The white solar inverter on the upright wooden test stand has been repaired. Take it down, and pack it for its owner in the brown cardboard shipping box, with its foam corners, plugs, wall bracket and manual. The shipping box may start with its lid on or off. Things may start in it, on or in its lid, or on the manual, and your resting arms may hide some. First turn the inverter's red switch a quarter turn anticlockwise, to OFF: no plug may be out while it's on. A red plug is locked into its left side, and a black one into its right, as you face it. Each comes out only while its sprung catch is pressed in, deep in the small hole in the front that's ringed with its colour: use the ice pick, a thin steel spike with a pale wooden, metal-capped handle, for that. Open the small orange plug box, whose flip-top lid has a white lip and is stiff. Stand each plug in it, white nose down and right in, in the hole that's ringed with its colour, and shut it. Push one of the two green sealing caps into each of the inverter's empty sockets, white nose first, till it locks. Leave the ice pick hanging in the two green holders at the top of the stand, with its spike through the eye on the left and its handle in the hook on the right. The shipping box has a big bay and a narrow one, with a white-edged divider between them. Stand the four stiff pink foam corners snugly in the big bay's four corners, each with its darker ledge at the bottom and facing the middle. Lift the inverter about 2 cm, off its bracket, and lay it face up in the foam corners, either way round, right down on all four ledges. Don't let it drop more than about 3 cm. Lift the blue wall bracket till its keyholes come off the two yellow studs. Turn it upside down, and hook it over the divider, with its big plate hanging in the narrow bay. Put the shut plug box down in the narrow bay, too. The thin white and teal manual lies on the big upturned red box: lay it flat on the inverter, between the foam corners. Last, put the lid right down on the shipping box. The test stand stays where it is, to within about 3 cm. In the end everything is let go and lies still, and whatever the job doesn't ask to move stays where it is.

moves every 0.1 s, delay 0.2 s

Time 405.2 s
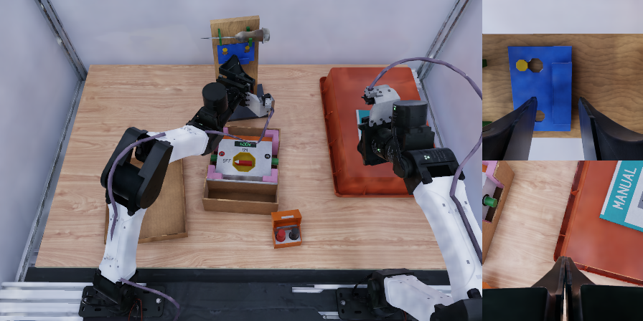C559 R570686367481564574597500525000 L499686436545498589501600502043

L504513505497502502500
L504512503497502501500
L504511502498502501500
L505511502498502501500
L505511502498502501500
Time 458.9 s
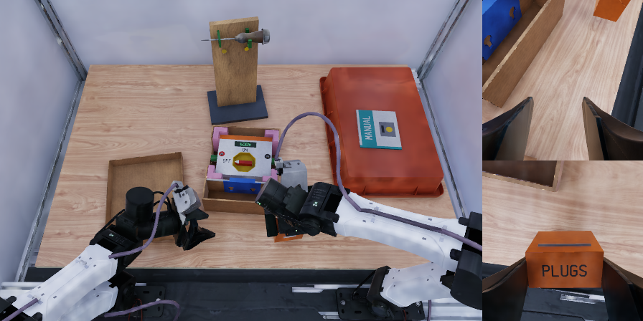C559 R526710332493587549599501513070 L479719334586539534542485411050

R484470517501507499490 L473506492487499507500
R478465524502508499490 L466504497486496508500
R481470521503507500490 L475503496489498506500
R482475522504508500490 L477504494488499506500
R482479522504509499490 L476505493487498506500
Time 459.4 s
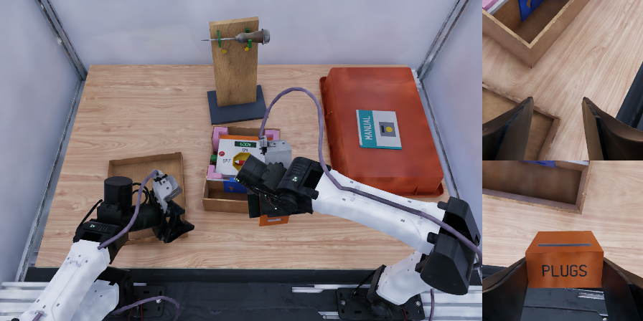C559 R516702339495587550600501509070 L466719338577549540554480418050

R474478529504510499490 L469501498487495506500
R479481524504508500490 L478500497490497504500
R481489525504509500490 L480501495489498504494
R483495525504509500490 L480501495488497505494
R476497531505510500490 L473499500487494506500
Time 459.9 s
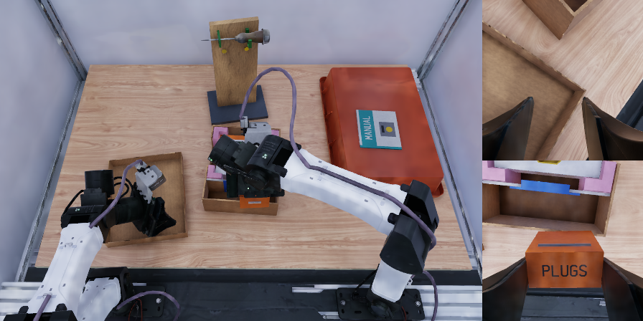C559 R507699347500586551600499502070 L456720339570560540563475426048

R480497526505508501490 L478500500490496505500
R488502518505507501490 L473503499487494507500
R496505510504505501490 L468503500485491509500
R497499509505504502490 L473500501488492508500
R498499508504503502490 L471500503486491509500
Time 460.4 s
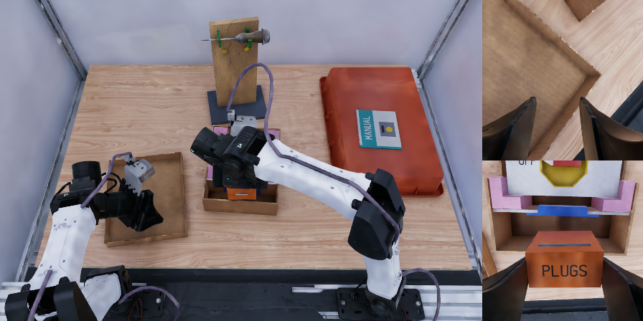C559 R501703354504586552600498495070 L445720341561569539572471437044

R499498506504503501490 L470502501484490509500
R500497506503503501490 L464501505481486511494
R500496505503503501490 L462501506480484512494
R500496505503503501490 L465501504479482512493
R500496504503502500490 L466501503478481512500
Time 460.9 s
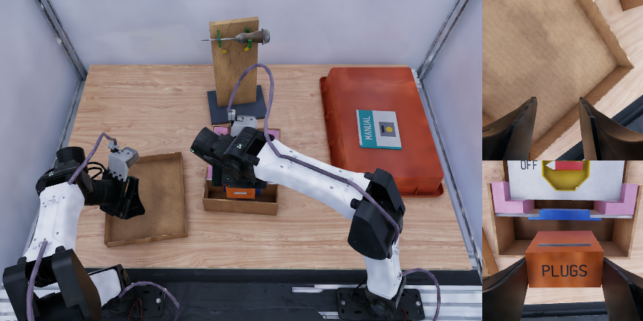C559 R500704355504585552600499494070 L433719346546581537584474453039

R499496503 L468502503477480512500
R499497502 L470501503477480512500
R498497501 L473501502477479512500
R498497500 L476501501477480512500
R498497500 L484501497482485509500
